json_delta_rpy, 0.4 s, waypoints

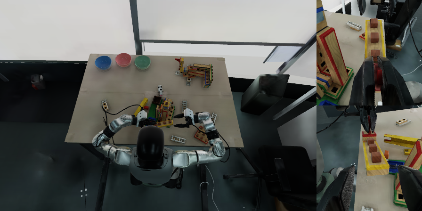R 227 -119 211, -4 95 -31, 99 0 -12, 52. L 218 1 203, 8 -97 -23, -99 -12 13, 6. Camera -180 -18 1139, 48 0 -88, 4 -100 2

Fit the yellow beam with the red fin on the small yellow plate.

{"right": {"position": {"x": -0.7, "y": 15.9, "z": -3.7}, "rotation": {"roll": 0.4, "pitch": 0.3, "yaw": 1.3}, "grip": 0.65}, "left": {"position": {"x": 3.3, "y": 16.6, "z": 5.9}, "rotation": {"roll": -1.3, "pitch": -0.7, "yaw": -3.1}, "grip": 0.00}}
